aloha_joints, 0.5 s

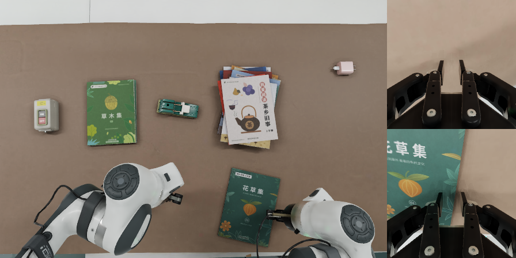R joints 19 -26 4 -167 19 135 16, 262 -254 27, -16 16 -97, -13 -98 -14, 32. L joints -26 -3 -15 -139 -20 129 -7, 332 96 54, -23 -15 -96, -27 -94 21, 26. Camera 455 11 861, 11 0 -99, -1 -100 0
[-0.462, -0.054, -0.261, -2.421, -0.352, 2.258, -0.125, 0.29, 0.331, -0.448, 0.063, -2.917, 0.336, 2.359, 0.281, 0.36]

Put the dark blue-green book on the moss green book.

[-0.463, -0.055, -0.261, -2.421, -0.352, 2.255, -0.125, 0.30, 0.352, -0.401, 0.065, -2.928, 0.359, 2.419, 0.273, 0.36]
